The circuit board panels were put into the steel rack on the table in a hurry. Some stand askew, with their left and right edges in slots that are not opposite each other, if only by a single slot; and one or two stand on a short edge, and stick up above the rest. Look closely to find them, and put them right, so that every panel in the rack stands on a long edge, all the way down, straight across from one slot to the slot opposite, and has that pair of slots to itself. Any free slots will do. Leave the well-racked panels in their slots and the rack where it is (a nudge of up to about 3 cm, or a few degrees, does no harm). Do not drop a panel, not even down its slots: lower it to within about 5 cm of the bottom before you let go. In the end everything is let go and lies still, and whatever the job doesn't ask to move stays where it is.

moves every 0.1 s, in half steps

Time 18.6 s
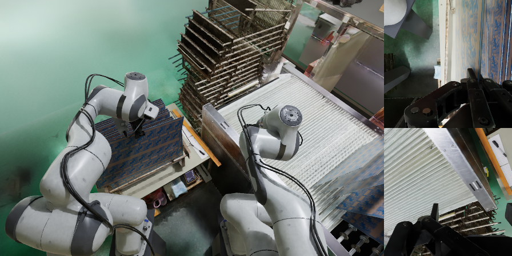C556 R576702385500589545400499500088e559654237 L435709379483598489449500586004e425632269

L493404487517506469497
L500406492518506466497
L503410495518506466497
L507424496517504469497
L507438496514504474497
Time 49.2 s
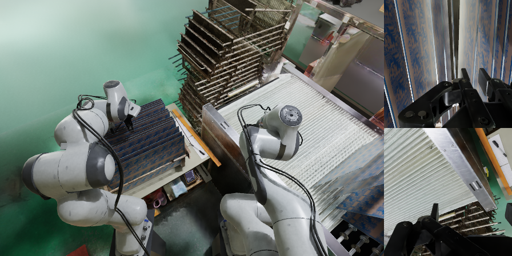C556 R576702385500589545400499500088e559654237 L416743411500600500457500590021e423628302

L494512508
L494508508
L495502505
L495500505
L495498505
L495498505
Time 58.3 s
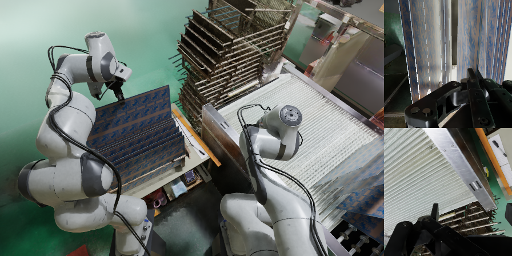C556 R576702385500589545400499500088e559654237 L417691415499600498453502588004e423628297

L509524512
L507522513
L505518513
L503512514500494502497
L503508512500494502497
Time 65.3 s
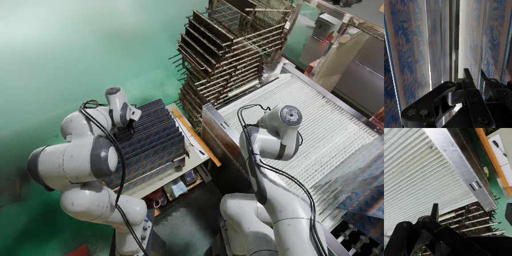C556 R576702385500589545400499500088e559654237 L415753412502600501452500588014e423628308

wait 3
L500484500
L500470500
L500446502
L498424500
L486424520498496500507
L473432540499494502507
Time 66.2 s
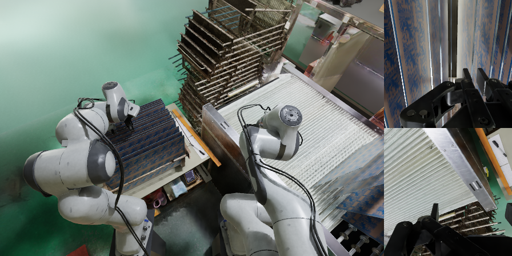C556 R576702385500589545400499500088e559654237 L415744414503600502452500588018e423628305

L460454562497492503505
L455474573495492503500
L455492575493492504500
L459504572493492504500
L465512565493494504500
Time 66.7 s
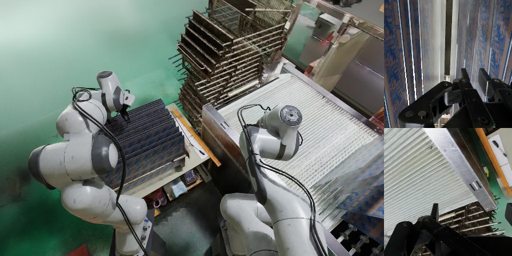C556 R576702385500589545400499500088e559654237 L409737424501600503448499586021e423629311

L471512555492494502500
L477518541494496501500
L483522529494498501500
L486524520
L489520515
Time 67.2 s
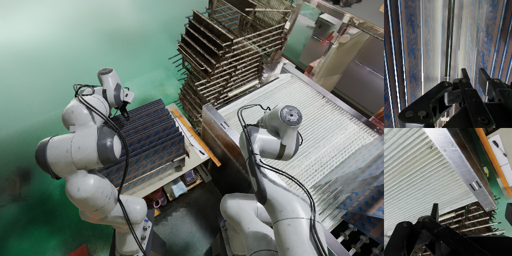C556 R576702385500589545400499500088e559654237 L406740429501600501447500585021e423630318

L489520513
L491522513
L490524511
L491522513
L491518513
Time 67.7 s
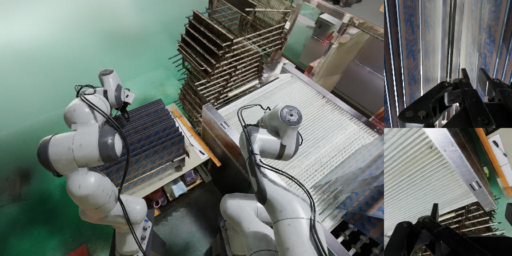C556 R576702385500589545400499500088e559654237 L406742429501600499447501585021e423631320

L489514513
L491510513
L491510513
L491510513
L493508512
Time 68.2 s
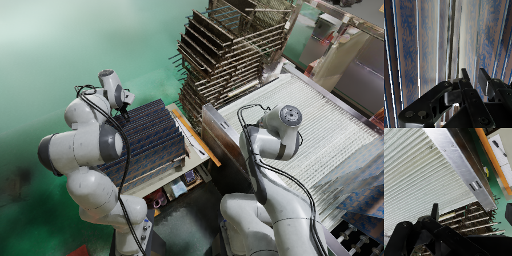C556 R576702385500589545400499500088e559654237 L405743430501600500447501585021e423631321

L496506509
L500502506
L503500503
L504498501
L504498499
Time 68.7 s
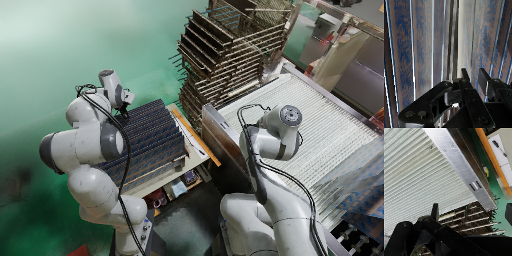C556 R576702385500589545400499500088e559654237 L405744431500600500447501585021e423632322

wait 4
L500508498
L500516498
L500524498
L500530498
L500538498
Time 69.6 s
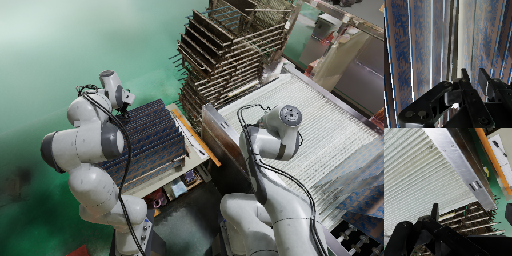C556 R576702385500589545400499500088e559654237 L405746431500600499447501585021e423632324

L498544500
L498546500
L496544501
L498532499500500500480
L497520497500500500480
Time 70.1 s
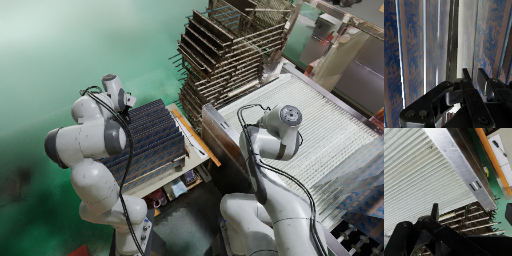C556 R576702385500589545400499500088e559654237 L405753432500600499446501584013e424633327

L499510496500500500483
L499504496502500500493
L499504496
L499504496
L499504494
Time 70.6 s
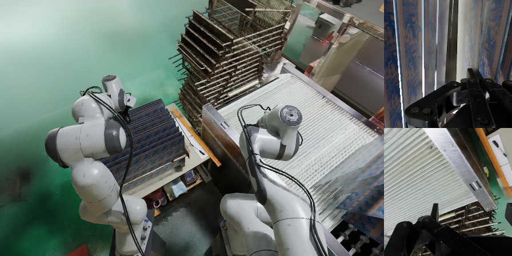C556 R576702385500589545400499500088e559654237 L404753432500600499446501584004e424633328

L500504494
L500504492
L500504492
L500504494
L499492494
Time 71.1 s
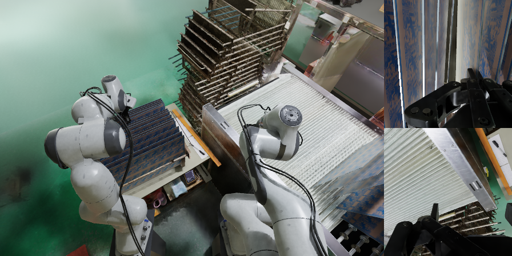C556 R576702385500589545400499500088e559654237 L404753432500600501446500584004e424633327

L497478497
L493456498
L491432498
L492398500
L493366504
L493336506
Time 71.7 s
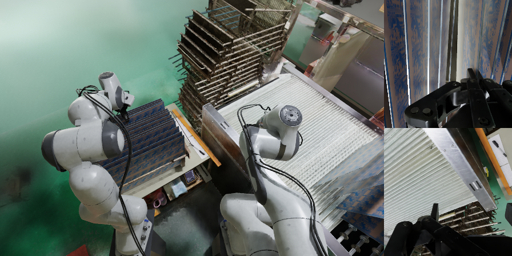C556 R576702385500589545400499500088e559654237 L404746432502600500446501584004e423632324

L493320506
L491356504
L491356504
L491356504
L491340506497498505497
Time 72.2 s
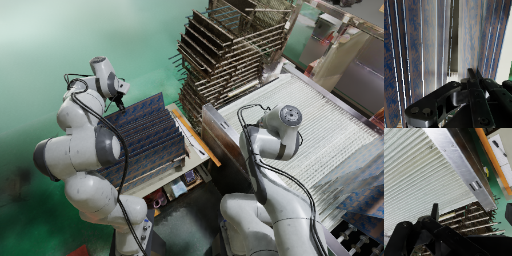C556 R576702385500589545400499500088e559654237 L404725431503600500448502585004e423630316

L489326507498498507497
L489358507500496506497
L489364507500496508497
L491368504500496506497
L491374504498498507497
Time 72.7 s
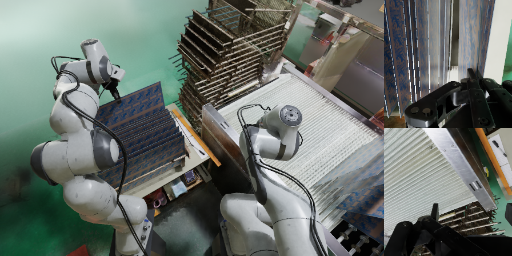C556 R576702385500589545400499500088e559654237 L404705432504600500448502586004e422629314

L491378506498500509497
L494398508500504508497
L494418508500508508497
L496440507500506506497
L493452506498504507497
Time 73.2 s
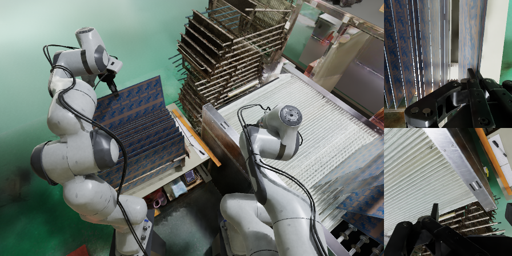C556 R576702385500589545400499500088e559654237 L405695432504600500451501587004e423629314

L493460504498500507497
L493462506498500507497
L491462506498500507497
L492462508500500506497
L492464510500500506497
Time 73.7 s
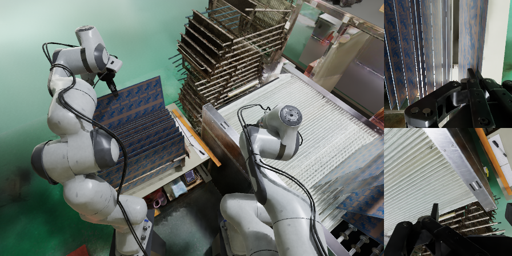C556 R576702385500589545400499500088e559654237 L404693431503600499452503588004e423629314

L493470512501498506497
L496478509
L498488507
L499496502
hold
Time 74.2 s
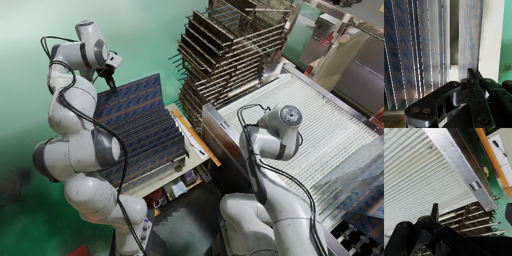C556 R576702385500589545400499500088e559654237 L404689433500600499452501588004e423630316

hold
hold
hold
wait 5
L511504501498502500497
L519506503495504503497
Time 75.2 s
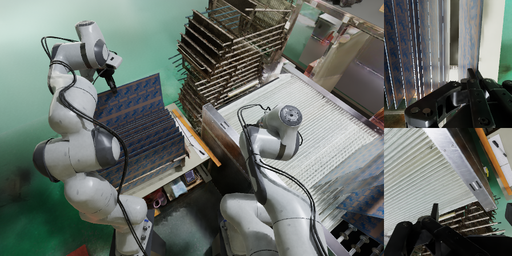C556 R576702385500589545400499500088e559654237 L404690433500600499451501587004e423630316

L519506503495504503497
L518510508495502503497
L513512509
L511514510
L507510511
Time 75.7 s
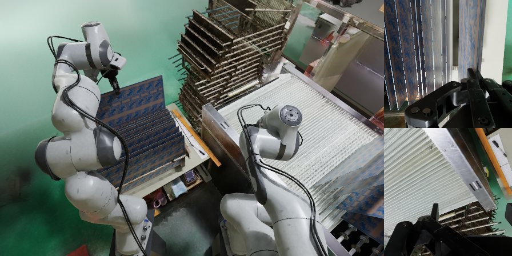C556 R576702385500589545400499500088e559654237 L407692433499600496452503588004e423630317

L507512511
L507514511
L507516511
L504512509
L504510509
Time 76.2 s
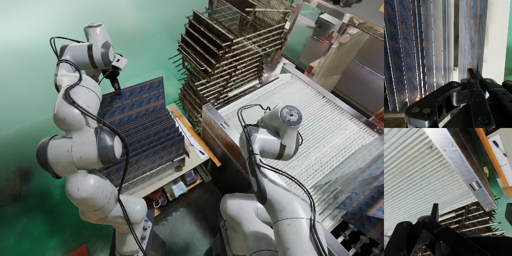C556 R576702385500589545400499500088e559654237 L407693433499600495452504588004e424630318

L504506509
L504506509
L504504507
L504504507
L501504506
L500504502
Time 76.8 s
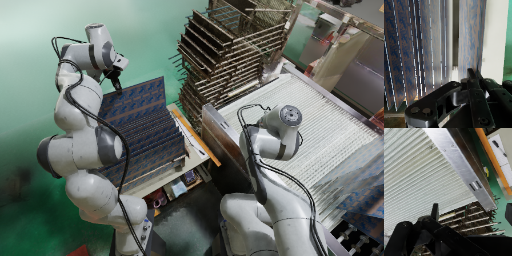C556 R576702385500589545400499500088e559654237 L408694435499600496452503588004e424630318

hold
L496502499
L496500499
hold
hold
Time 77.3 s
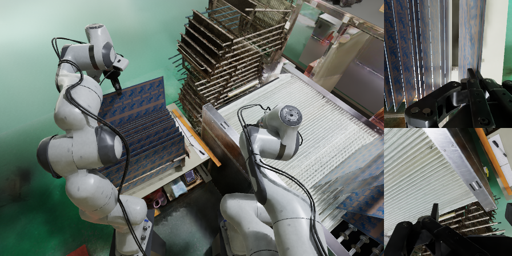C556 R576702385500589545400499500088e559654237 L408694435499600496452503588004e424630318

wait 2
L502506500498502500497
L502514501
L505522503
L505528505
L508530506
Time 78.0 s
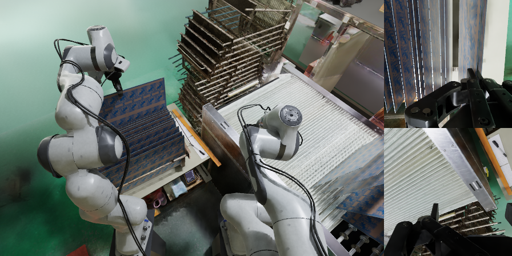C556 R576702385500589545400499500088e559654237 L409697435498600496453503588004e424630319

L508532506
L507532504
L505532503
L502534500
L497536497500500498497
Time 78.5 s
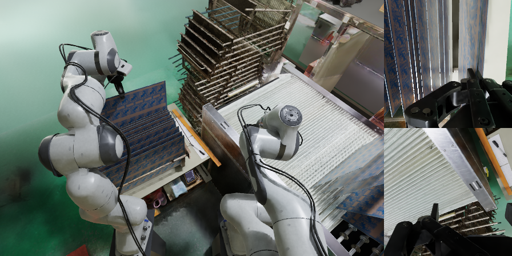C556 R576702385500589545400499500088e559654237 L409703436498600496453503588004e424631319

L492542492501500496497
L487548489
L480558486502498493497
L479564483504500491497
L481572480504500491497
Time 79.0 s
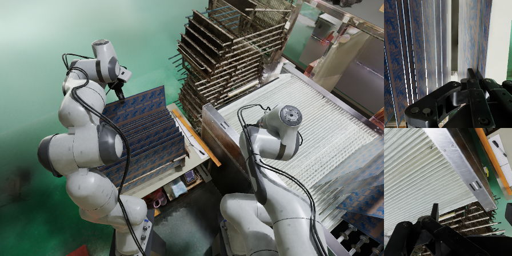C556 R576702385500589545400499500088e559654237 L406713435498600496452503588004e424631319

L482576480504502491497
L489582482504502491497
L496588484504502491497
L499578488502502491497
L501576489502502491497
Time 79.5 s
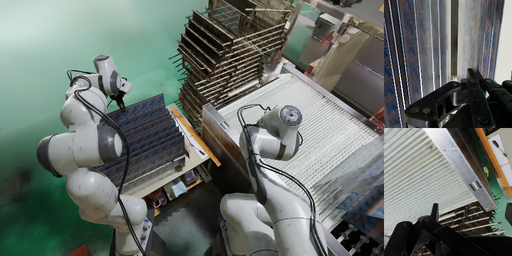C556 R576702385500589545400499500088e559654237 L404729433500600498452502588004e423631320

L500576494502502491497
L500570494502500493497
L500564494500500494497
L502556491500500494497
L502550491500500494497
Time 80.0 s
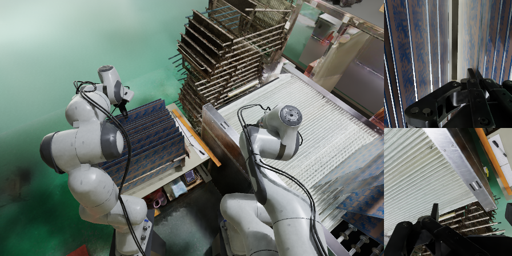C556 R576702385500589545400499500088e559654237 L404741432500600498452502588004e423632323

L504546493502502493497
L504542493502502493497
L505530495502502493497
L505526495500500494497
L505522495500500494497
